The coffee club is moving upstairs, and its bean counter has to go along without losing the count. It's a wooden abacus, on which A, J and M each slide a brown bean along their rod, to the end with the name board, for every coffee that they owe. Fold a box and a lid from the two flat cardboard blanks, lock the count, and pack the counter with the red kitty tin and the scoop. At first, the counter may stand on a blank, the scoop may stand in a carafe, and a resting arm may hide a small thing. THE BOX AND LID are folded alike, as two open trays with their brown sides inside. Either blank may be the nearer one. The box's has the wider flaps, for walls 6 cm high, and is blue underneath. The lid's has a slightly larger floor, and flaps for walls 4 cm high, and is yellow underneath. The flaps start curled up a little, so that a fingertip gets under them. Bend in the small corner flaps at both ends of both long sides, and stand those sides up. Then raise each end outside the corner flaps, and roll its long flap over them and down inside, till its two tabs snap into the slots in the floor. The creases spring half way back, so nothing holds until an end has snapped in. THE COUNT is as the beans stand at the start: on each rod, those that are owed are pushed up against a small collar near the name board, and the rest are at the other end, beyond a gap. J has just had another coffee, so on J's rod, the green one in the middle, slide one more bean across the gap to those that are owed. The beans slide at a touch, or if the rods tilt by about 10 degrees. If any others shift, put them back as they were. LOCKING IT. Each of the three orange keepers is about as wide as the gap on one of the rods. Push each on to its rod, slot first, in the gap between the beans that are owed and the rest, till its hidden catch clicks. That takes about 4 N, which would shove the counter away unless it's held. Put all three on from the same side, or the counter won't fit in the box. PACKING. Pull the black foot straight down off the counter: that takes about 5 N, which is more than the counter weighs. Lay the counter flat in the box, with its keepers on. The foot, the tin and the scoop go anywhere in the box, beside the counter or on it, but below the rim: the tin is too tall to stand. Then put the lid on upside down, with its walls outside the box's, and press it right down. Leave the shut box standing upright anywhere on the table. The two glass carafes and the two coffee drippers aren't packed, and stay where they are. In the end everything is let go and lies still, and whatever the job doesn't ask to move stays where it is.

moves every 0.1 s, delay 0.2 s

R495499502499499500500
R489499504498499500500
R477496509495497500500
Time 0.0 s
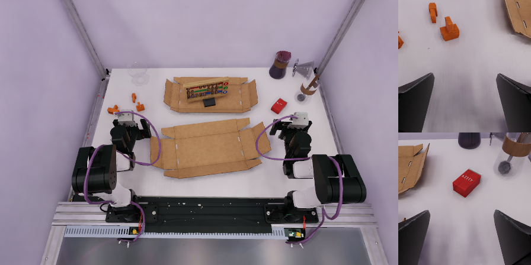C560 R592713389506506600600502494085 L430724394506522597600492496085

R465490515494496500500
R471485516496498500500
R471487516495499500500
R472495514492500500500
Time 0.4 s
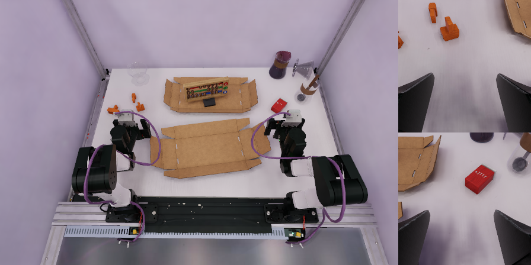C560 R582712392498512599600501502085 L430724394506522597600492496085

R464496516491499500500
R461496518492499500500
R461501518491500500500
R463506517490500500500
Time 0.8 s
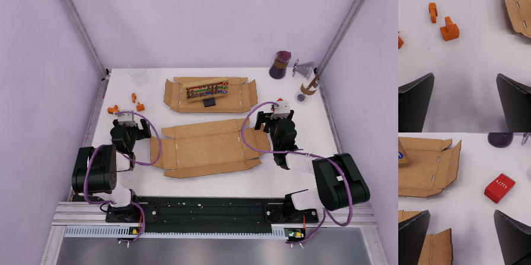C560 R570709397493517598600500507085 L430724394506522597600492496085

R463507517491500500500
R462506518492501501500
R461506518493501501500
R460506518493501501500
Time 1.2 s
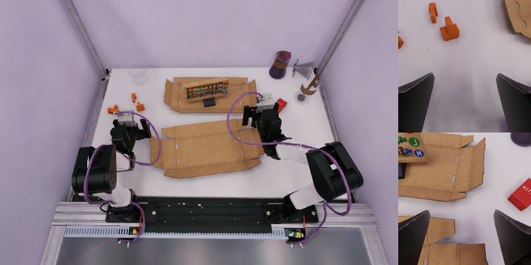C560 R557712402489526596599499511085 L430724394506522597600492496085

R461505519494501501500
R461504519494501501500
R460505519494500501500
R459505518494500501500
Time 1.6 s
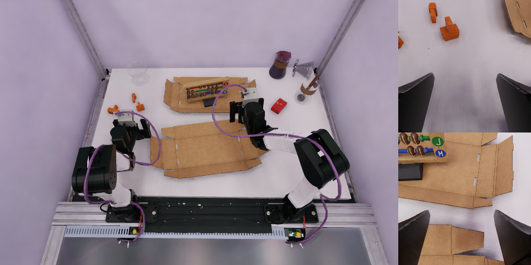C560 R546714407486532594599500514085 L430724394506522597600492496085

R459505517494500500500
R459507518494500500500
R461509518494500500500
R465510517494500500500
